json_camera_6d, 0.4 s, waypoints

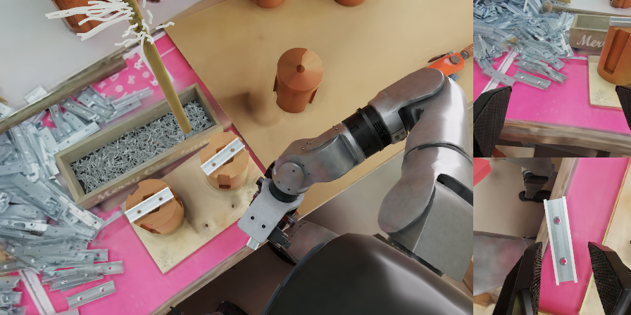R 46 113 726, -26 60 76, -79 -58 18, 35. L -117 246 587, -67 -57 48, 72 -67 21, 82. Camera 756, 0 -27 -96
{"right": {"position": [0.046, 0.113, 0.726], "rotation": [-0.549, 0.551, -0.629, -0.793, -0.580, 0.184], "gripper": 0.035}, "left": {"position": [-0.117, 0.246, 0.587], "rotation": [-0.198, -0.483, -0.853, 0.715, -0.666, 0.211], "gripper": 0.082}}

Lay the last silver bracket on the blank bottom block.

{"right": {"position": [0.044, 0.120, 0.736], "rotation": [-0.539, 0.554, -0.634, -0.800, -0.571, 0.181], "gripper": 0.036}, "left": {"position": [-0.117, 0.246, 0.587], "rotation": [-0.198, -0.483, -0.853, 0.715, -0.666, 0.212], "gripper": 0.082}}
